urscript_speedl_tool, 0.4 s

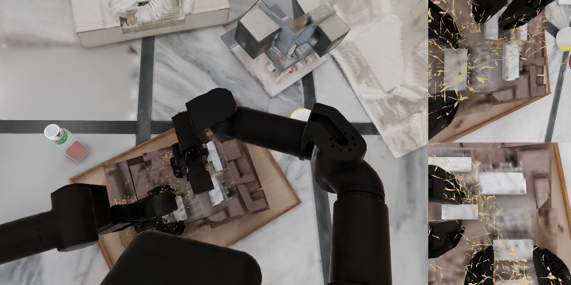R -5 919 204, 4 99 -14, -95 -1 -31, 24. L -36 927 93, 57 80 18, 31 0 -95, 66. Camera 1020, 7 95 30, 100 -7 0

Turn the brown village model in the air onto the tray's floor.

speedl(in_tool([0.003, 0.010, 0.001, 0.04, -0.01, -0.28]), a=5) # right
rq_move(255) # right
speedl(in_tool([0.015, 0.018, 0.011, 0.17, 0.00, -0.23]), a=5) # left
rq_move(179) # left
